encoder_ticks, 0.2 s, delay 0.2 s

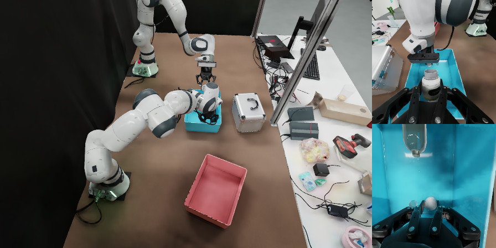R joints 19 48 28 -91 -28 131 -31, 509 -54 31, 0 0 -100, 100 -1 0, 38. L joints -13 12 -19 -126 -67 143 114, 477 121 189, -1 -71 -71, -100 1 0, 47. Camera 431 -981 1180, -5 62 -78, 100 8 0
2267,2594,2371,1015,1725,3542,1696,38,1897,2186,1835,612,1286,3672,3346,47

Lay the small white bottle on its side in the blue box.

2262,2587,2374,1006,1725,3542,1697,0,1897,2186,1835,612,1286,3672,3346,7
